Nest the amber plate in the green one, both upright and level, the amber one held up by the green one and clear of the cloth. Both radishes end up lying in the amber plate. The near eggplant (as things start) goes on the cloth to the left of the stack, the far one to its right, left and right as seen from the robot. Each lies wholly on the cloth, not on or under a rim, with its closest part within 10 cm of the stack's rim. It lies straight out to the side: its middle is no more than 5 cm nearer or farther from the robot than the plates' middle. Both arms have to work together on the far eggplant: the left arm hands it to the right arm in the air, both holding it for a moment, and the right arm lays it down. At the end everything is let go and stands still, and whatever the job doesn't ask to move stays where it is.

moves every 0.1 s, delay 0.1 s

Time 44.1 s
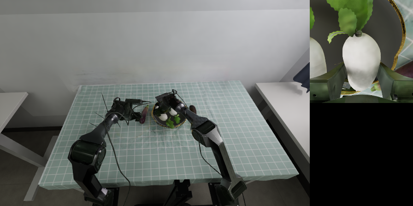C550 R512704391483595527413498450052 L467686369508594532401505511069

R502498508504501501490
R502496508503501501490
R503497507
R503499506
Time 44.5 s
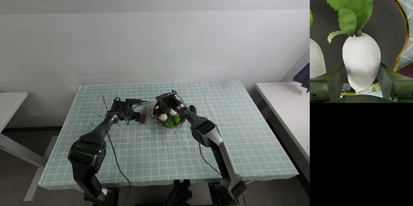C550 R512705392482594528413498450052 L467686369508594532401505511069

R503499506
R503499506
R503498506
R503498506
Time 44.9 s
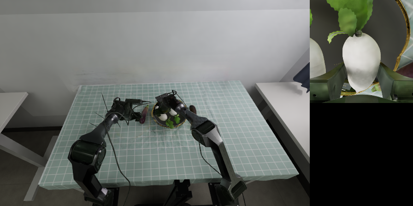C550 R512705392482594528413498450052 L467686369508594532401505511069

R503499505
R503498504
R502499503
R502499502
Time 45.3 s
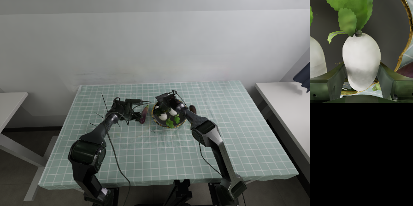C550 R512705393481594529413498451052 L467686369508594532401505511069

R502499501
R501499501
hold
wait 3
R500499499500499500516
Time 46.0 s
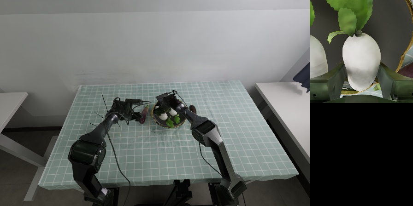C550 R512705394482594530413499451052 L467686369508594532401505511069

R500499499500500500516
R500499500500500500513
R499498499
R498496499
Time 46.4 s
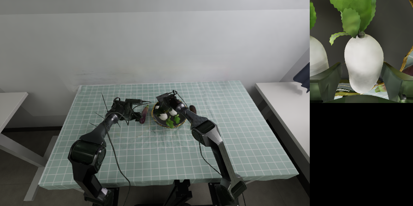C550 R513706394483594529413499451066 L467686369508594532401505511069

R498496499
R498497499
R500486496
R501475494
R507467491
R512463489
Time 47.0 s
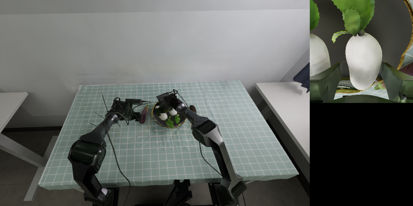C550 R513703393483594529413499451067 L467686369508594532401505511069

R520466487500501500500
R526471487500503500500
R531478486499505500505
R533481486500505500505
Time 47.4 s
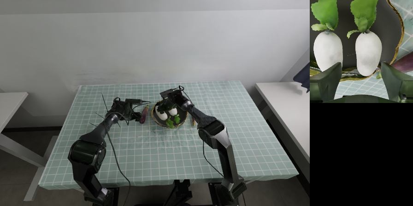C550 R520692390483594530412499453068 L467686369508594532401505511069

R535484487500506500505
R535485488501506501500
R535486490501506501500
R533486491502505501500
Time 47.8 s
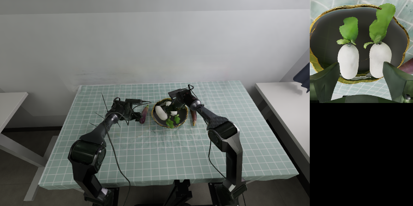C550 R533687385486595529409499459073 L467686369508594532401505511069

R522489494502503501500
R518490495502502501505
R517491495502502501505
R517491495501502502500
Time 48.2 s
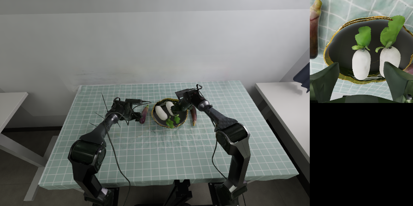C550 R540685383488595530407500463077 L467686369508594532401505511069

R514492496
R511493497502501502500
R508494497502501501500
R507494498
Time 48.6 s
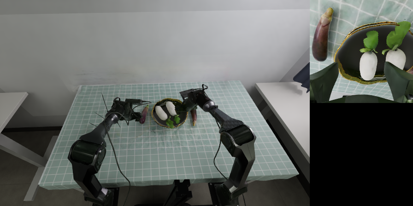C550 R546683381488594531406500465078 L467686369508594532401505511069

R506494499501501501500
R507494499
R507494498501501502500
R505495498
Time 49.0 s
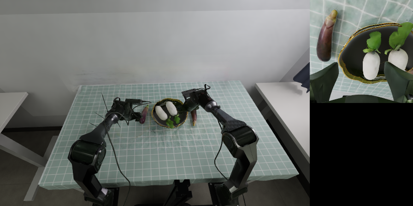C550 R549682381489594531406500466078 L467686369508594532401505511069

R502496498
R499497499
R499497500
R499497500
